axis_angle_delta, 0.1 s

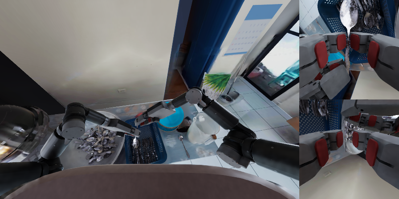R 392 79 287, -6 72 -69, -24 66 71, 30. L 334 88 244, 9 -47 -88, 30 85 -43, 11. Base. Head 0 50. Camera 78 0 933, 63 0 -77, 0 -100 0

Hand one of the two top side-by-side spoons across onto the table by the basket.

right position: 0.0 0.0 0.0
left rotation: 0.38 0.12 0.92 0.1; gripper: 1.0
base: 0.0 0.0 0.0
